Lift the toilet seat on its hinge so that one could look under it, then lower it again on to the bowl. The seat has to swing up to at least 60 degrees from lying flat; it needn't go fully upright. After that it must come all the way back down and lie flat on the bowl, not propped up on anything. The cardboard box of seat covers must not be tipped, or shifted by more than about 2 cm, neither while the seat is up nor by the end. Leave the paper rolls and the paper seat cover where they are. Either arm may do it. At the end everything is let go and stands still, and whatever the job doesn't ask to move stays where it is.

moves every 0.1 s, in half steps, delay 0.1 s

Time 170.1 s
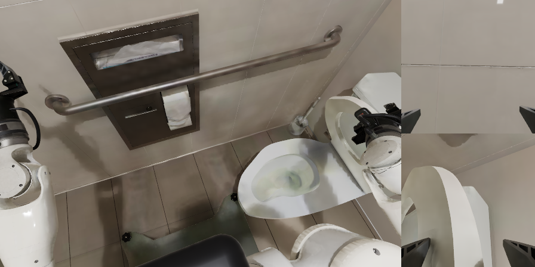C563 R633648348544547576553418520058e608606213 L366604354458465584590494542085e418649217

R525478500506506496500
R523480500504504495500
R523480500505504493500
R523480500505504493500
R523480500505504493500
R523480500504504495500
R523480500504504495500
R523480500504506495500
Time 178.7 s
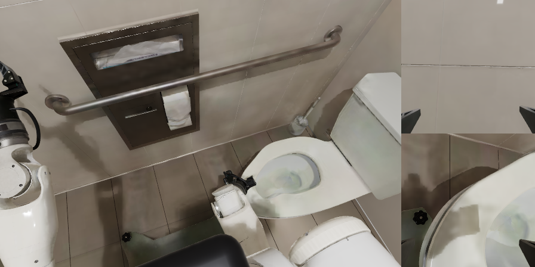C563 R545755322529584545585456528083e547655224 L366604354458465584590494542085e418649217

R493500502
R494500500
R496498501
R496500501
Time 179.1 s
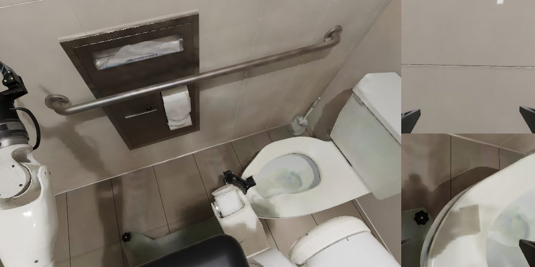C563 R544755322529584545585456528083e547655224 L366604354458465584590494542085e418649217

hold
hold
hold
hold
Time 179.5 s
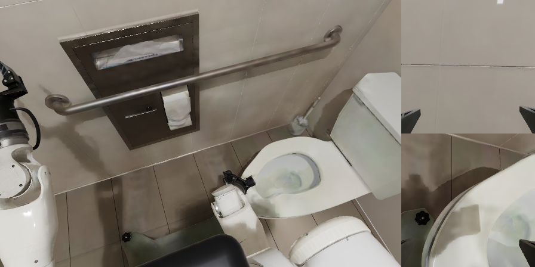C563 R544755322528584545585456528083e547655224 L366604354458465584590494542085e418649217

hold
hold
hold
hold
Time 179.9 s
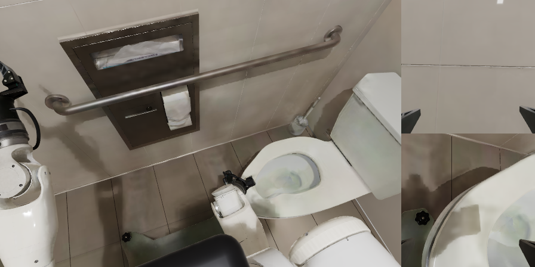C563 R544755322528585545585456528083e547655224 L366604354458465584590494542085e418649217

hold
hold
hold
hold
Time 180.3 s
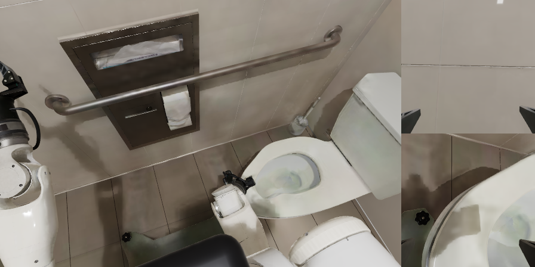C563 R544755322528585545585456528083e547655224 L366604354458465584590494542085e418649217

done
